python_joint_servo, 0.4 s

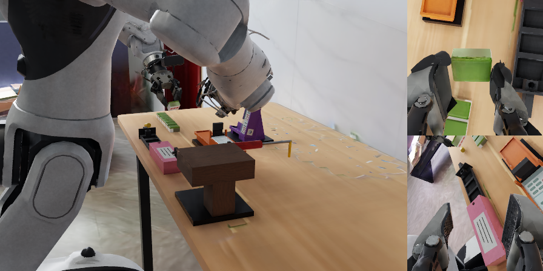R joints -21 -26 -9 -109 12 -25 16, 321 -48 193, 10 94 -33, 65 -31 -69, 50. L joints 40 -6 -6 -106 63 -35 12, 288 259 121, 15 -70 -70, -99 -14 -7, 34. Camera -75 -1043 442, 33 89 -31, 94 -34 0
right.servo_j([-0.362, -0.455, -0.151, -1.905, 0.207, -0.439, 0.279])
right.gripper.move(0.050)
left.servo_j([0.693, -0.110, -0.103, -1.857, 1.094, -0.607, 0.204])
left.gripper.move(0.034)

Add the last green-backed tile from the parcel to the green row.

right.servo_j([-0.341, -0.327, -0.073, -1.936, 0.454, -0.260, 0.519])
left.servo_j([0.635, -0.170, -0.129, -1.903, 1.027, -0.660, -0.160])
left.gripper.move(0.000)
